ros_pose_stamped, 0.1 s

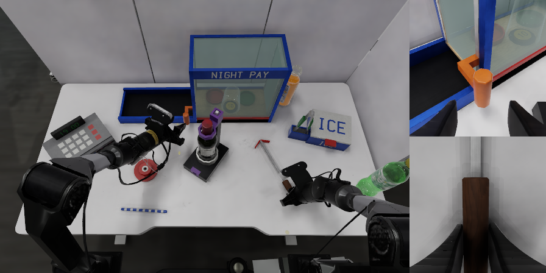R 230 -285 14, 21 10 -97, 42 -91 0, 20. L 439 102 110, 71 -48 -51, -55 -83 0, 43. Camera -4 -9 855, 47 2 -88, 2 -100 -1
right_pose: {position: {x: 0.2301, y: -0.2848, z: 0.0136}, orientation: {x: -0.970, y: -0.212, z: -0.116, w: 0.028}}
right_gripper: {position: 0.0198}
left_pose: {position: {x: 0.4387, y: 0.1016, z: 0.1103}, orientation: {x: 0.832, y: -0.251, z: 0.473, w: 0.144}}
left_gripper: {position: 0.0434}

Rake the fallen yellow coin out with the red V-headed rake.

right_gripper: {position: 0.0074}
left_pose: {position: {x: 0.4355, y: 0.1030, z: 0.1154}, orientation: {x: 0.830, y: -0.249, z: 0.478, w: 0.147}}
left_gripper: {position: 0.0443}
